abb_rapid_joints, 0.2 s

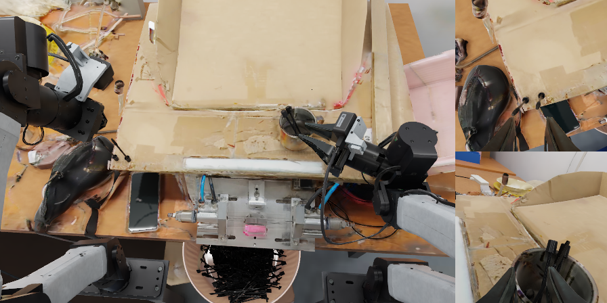R joints 1 71 15 48 -60 -22, 272 -116 232, 47 88 -7, 86 -44 26, 24. L joints 8 63 75 -75 7 27, 237 283 305, 46 -6 -88, -33 -94 -11, 23. Camera -81 -4 778, 48 7 -87, 7 -100 -4
T_ROB_R: MoveAbsJ [1.3,70.8,14.8,48.3,-59.9,-21.6], vmax, fine, tool0;
T_ROB_R: g_MoveTo 23.8;
T_ROB_L: MoveAbsJ [8.0,62.9,75.5,-75.4,7.2,27.1], vmax, fine, tool0;
T_ROB_L: g_MoveTo 22.6;

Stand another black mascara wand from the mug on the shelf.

T_ROB_R: MoveAbsJ [1.4,70.9,15.1,48.0,-59.9,-21.6], vmax, fine, tool0;
T_ROB_R: g_MoveTo 0.0;
T_ROB_L: g_MoveTo 22.9;
